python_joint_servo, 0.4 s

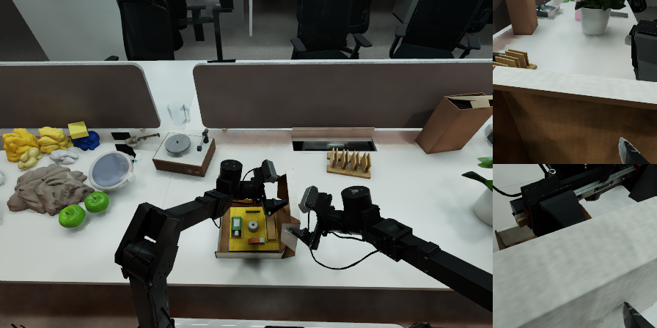R joints 29 78 47 -6 -29 -21, 293 -44 181, 37 78 -51, 90 -43 0, 80. L joints -24 106 65 22 53 19, 387 -20 182, 18 -96 -21, -98 -19 0, 79. Camera -66 76 819, 66 3 -75, 2 -100 -2
right.servo_j([0.500, 1.355, 0.815, -0.111, -0.500, -0.360])
right.gripper.move(0.080)
left.servo_j([-0.424, 1.857, 1.131, 0.379, 0.924, 0.333])
left.gripper.move(0.079)

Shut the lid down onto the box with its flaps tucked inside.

right.servo_j([0.404, 1.428, 0.915, -0.296, -0.735, -0.609])
left.servo_j([-0.340, 1.857, 1.137, 0.324, 1.000, 0.383])
left.gripper.move(0.080)
